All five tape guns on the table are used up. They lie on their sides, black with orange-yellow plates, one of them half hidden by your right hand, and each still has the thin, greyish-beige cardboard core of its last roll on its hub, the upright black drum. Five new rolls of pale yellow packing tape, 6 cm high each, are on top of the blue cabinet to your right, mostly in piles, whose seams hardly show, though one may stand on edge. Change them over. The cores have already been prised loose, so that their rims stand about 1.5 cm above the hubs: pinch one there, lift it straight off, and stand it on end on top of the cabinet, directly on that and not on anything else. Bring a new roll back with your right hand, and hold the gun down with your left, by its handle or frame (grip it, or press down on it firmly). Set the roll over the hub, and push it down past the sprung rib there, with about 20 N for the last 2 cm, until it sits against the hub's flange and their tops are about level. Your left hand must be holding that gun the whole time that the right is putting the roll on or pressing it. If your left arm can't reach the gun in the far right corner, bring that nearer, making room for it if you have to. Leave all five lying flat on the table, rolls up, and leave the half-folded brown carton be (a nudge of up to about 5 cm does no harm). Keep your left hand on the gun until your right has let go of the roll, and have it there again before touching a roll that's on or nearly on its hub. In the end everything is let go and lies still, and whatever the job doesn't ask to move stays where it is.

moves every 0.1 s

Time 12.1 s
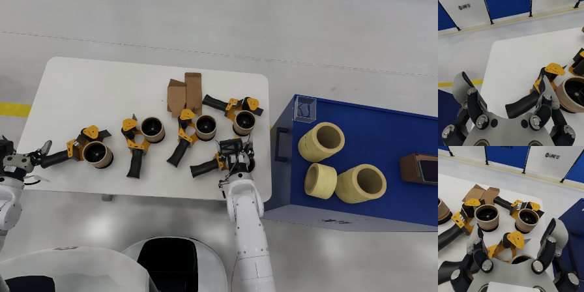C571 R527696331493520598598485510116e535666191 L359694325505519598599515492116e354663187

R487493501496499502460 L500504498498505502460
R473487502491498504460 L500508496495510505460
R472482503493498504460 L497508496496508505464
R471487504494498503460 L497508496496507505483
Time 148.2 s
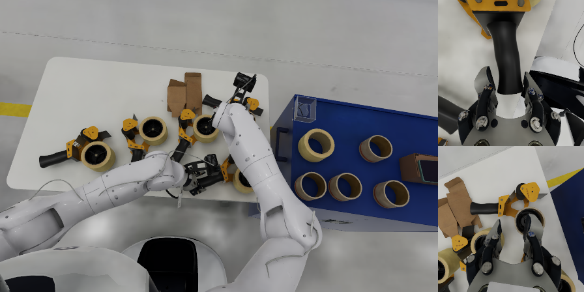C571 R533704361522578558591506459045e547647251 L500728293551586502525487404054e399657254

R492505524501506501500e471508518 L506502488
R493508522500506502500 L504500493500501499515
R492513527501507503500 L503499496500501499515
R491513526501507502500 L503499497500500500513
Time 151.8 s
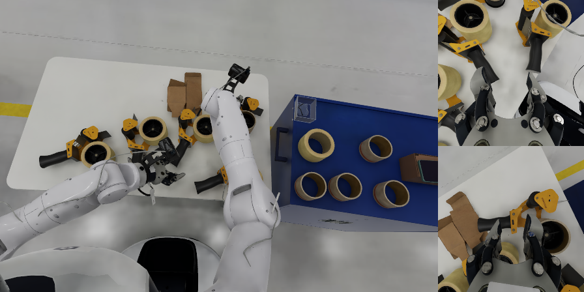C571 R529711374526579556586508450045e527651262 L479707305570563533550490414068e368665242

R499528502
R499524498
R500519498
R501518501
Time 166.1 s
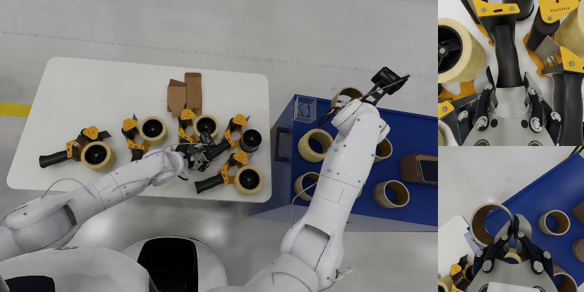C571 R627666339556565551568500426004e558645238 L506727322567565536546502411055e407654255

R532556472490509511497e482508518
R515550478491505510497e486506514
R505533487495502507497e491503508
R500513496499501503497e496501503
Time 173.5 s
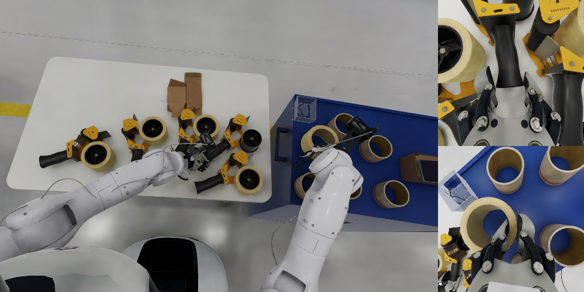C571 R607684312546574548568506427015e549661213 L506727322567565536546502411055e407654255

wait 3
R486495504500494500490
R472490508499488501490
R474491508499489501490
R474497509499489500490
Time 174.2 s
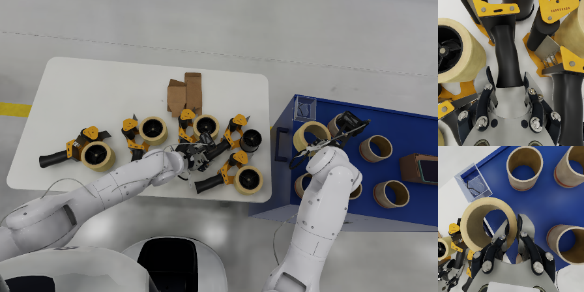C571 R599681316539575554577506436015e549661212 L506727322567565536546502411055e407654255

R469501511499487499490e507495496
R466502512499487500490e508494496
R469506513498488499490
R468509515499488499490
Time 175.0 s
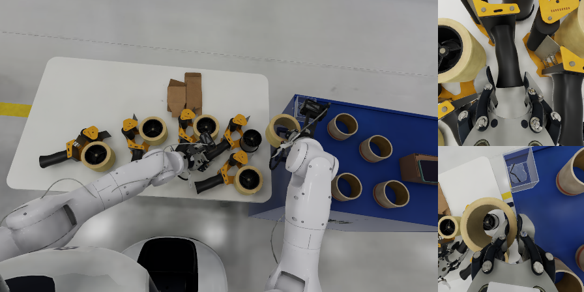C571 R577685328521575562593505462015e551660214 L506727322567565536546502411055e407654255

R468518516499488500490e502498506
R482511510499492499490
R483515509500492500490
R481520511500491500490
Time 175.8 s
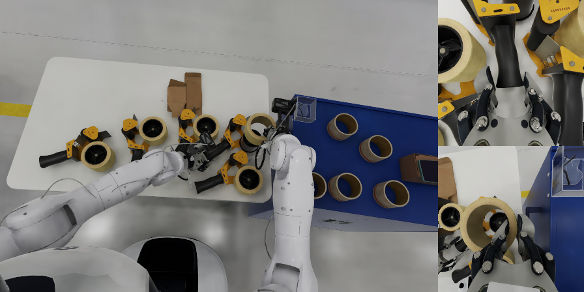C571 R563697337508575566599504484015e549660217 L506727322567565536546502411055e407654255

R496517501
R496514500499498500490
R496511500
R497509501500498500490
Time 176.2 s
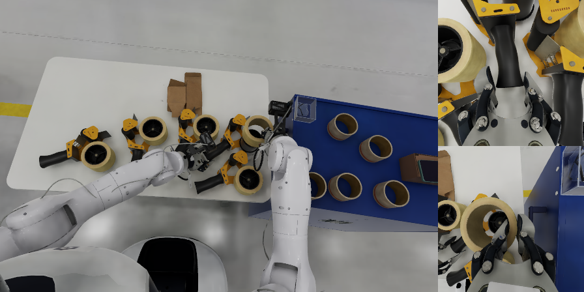C571 R562702337506575566599504487015e549661217 L506727322567565536546502411055e407654255

R497510501
R497509500500498501490
R496509500
R498507500
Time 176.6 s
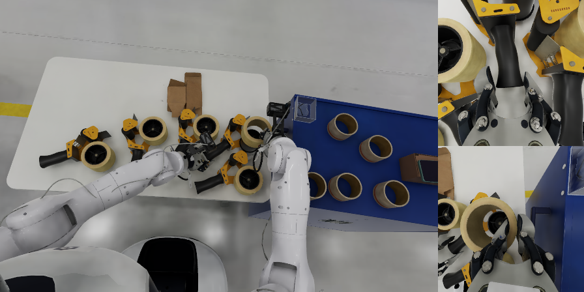C571 R561704338505575566599504488015e548661217 L506727322567565536546502411055e407654255

R498505499
R498502500
R498501500
R499501500
R499502499
R499502499
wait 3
R500509500499499499490
R499518500
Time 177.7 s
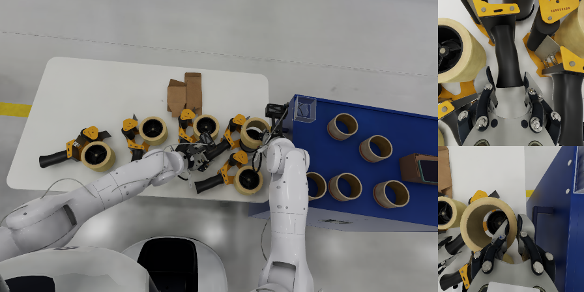C571 R561707338504575566599504489015e548662218 L506727322567565536546502411055e407654255

R499520500
R499517500
R500520500
R500525500
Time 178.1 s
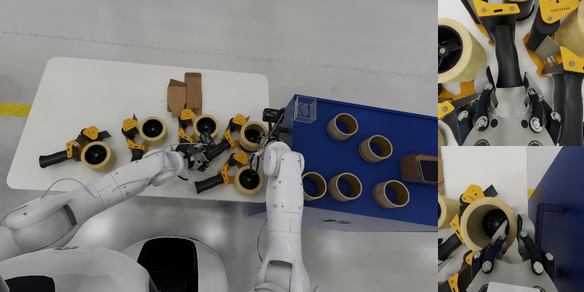C571 R561716338504575566599503490015e546663218 L506727322567565536546502411055e407654255

R499517499500500500518
R499505500500500500518
R499500500500500500515
hold
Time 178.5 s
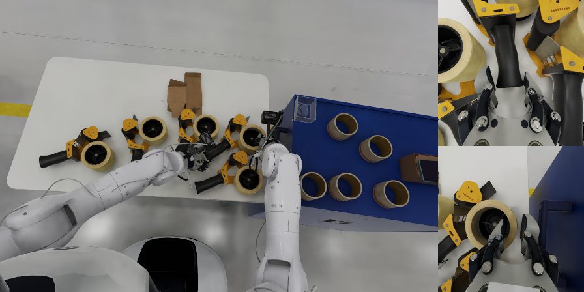C571 R560718338504575566599503489032e545663218 L506727322567565536546502411055e407654255

hold
hold
hold
R495488501500501499540
R489476503500502497540
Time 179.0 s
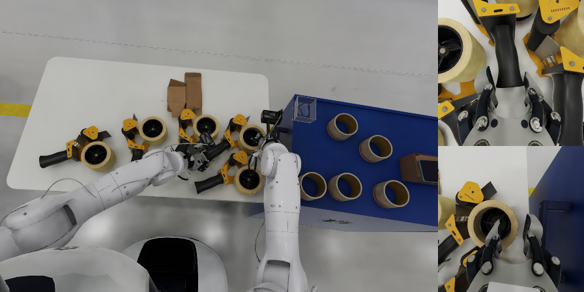C571 R559715338506576565599502488053e545663218 L506727322567565536546502411055e407654255

R478482508500503494537
R473495509500504493517
R472502507500503495507
R485508504
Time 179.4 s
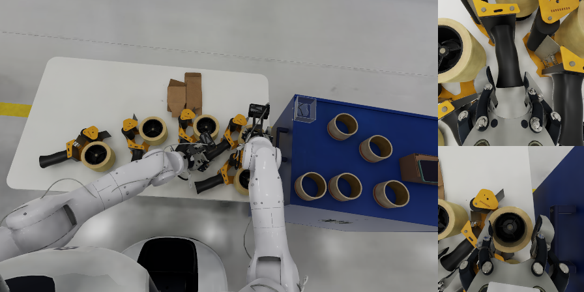C571 R551713341516575565598494483080e542665221 L506727322567565536546502411055e407654255

R495513502
R501512500
R500509500
R500509499
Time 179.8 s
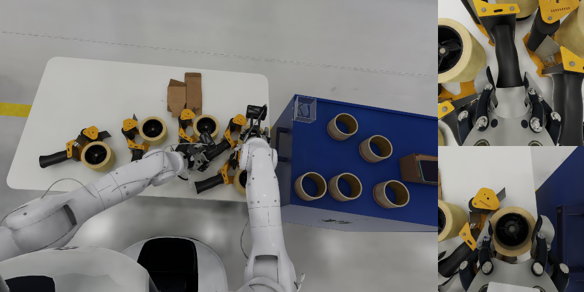C571 R551716342516574565598494483080e540666221 L506727322567565536546502411055e407654255

R500511499
R500512498
R500512497
R499513497
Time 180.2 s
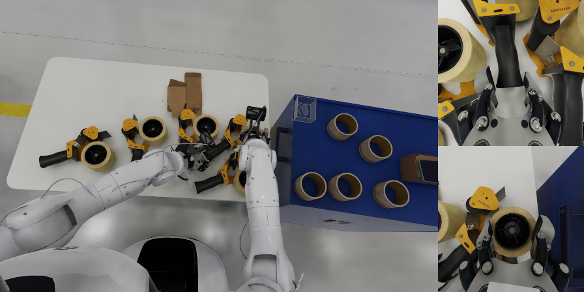C571 R551719342517574566598494482081e540666221 L506727322567565536546502411055e407654255

R499512497
R500508497
R500505497
R500505497
R500505497
R500505497
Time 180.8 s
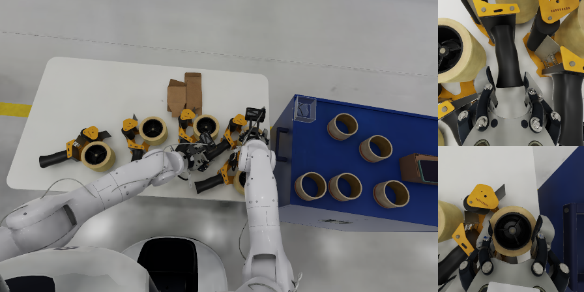C571 R551720342516574565598493483081e539666221 L506727322567565536546502411055e407654255

R500504498
R500503498
R500503498
R500503498
R500503498
R500503498
R500503498
R500503498
R500503498
R500503498
R500503498
R500489498
R500475498
R506463495
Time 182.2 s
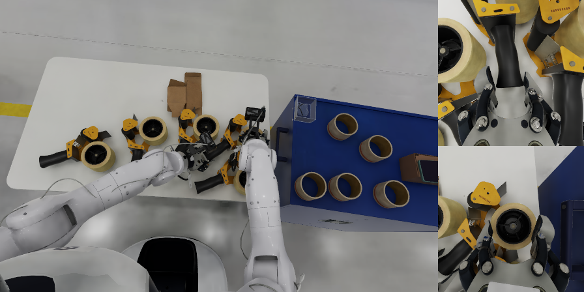C571 R550716340516576563598494483081e541666220 L506727322567565536546502411055e407654255

R512461490
R512470489
R514472488 L500500500500500500514
R518471485 L500500500500500500514
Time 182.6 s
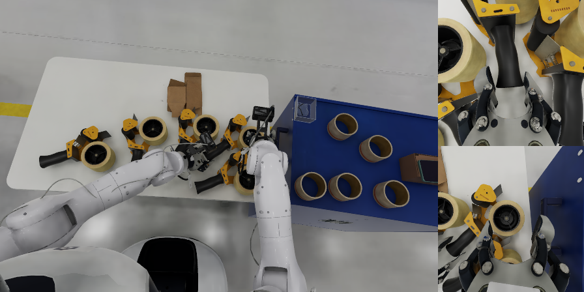C571 R554705334516576564598494483081e545663215 L506727322567565536546502411060e407654255

R514479492 L500500500500500500512
R506490499
R500495502 L497488499
R500495502 L495476497
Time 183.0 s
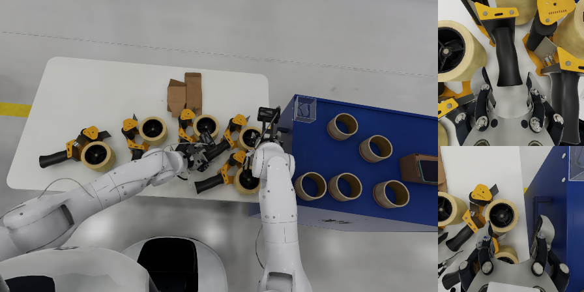C571 R557703332516575564598494483081e547662213 L505724321567565536546502411067e404655255

R501495502 L494470497
R501495502 L495473496
R501496502 L495478497
R500497502 L496484497
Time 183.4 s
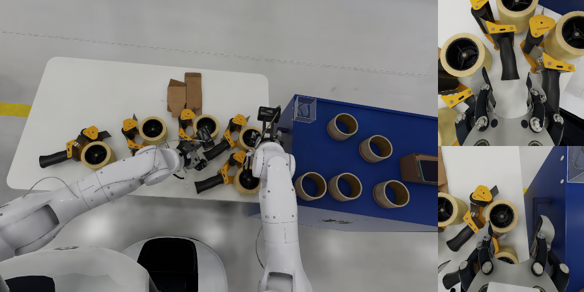C571 R557702332516575564598494483081e547662213 L503714320567565536546502411067e396657256

R500498501 L496487497
L497490496
L497492497
L497493497
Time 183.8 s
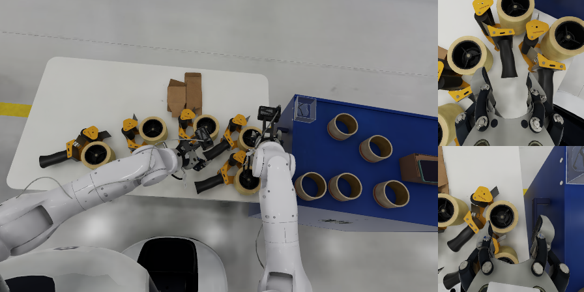C571 R557702333516575564598494483081e547662213 L502710318567564536546502411067e393657256

L497494498
L498494498
L498494498
L498495498
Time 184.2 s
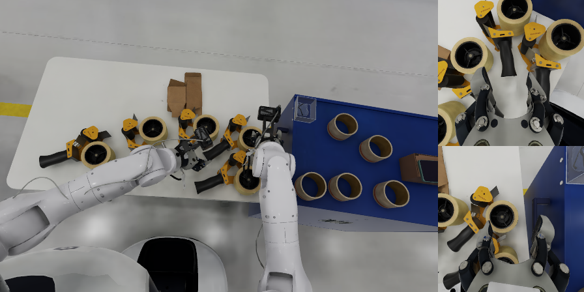C571 R557702332516575564598494483081e547662213 L502707318567564536546502411067e391657256

L498498499
hold
L498502500
hold
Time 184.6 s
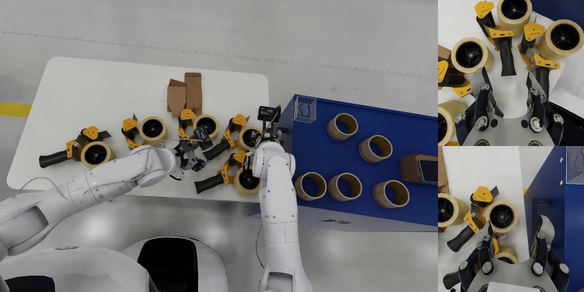C571 R557702332516575564598494483081e547662213 L502707317567564536546502411067e391658256

hold
hold
hold
hold
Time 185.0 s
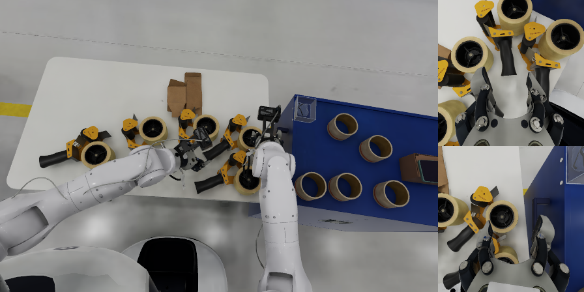C571 R557702332516575564598494483081e547662213 L501707317567565536546502411067e391658256

hold
hold
hold
hold
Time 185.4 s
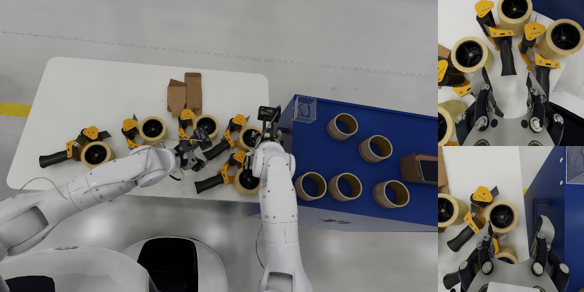C571 R557702332516575564598494483081e547662213 L501707317567565536546502411067e391658256

hold
hold
hold
hold
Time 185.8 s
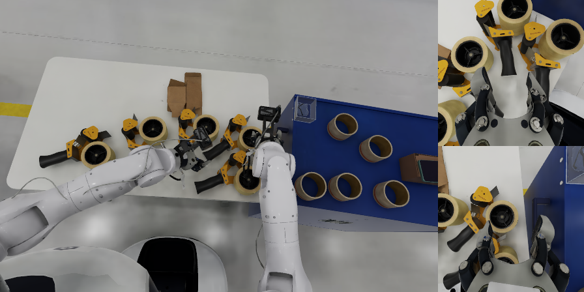C571 R557702332516575564598494483081e547662213 L501707317567565536546502411067e391658256

done
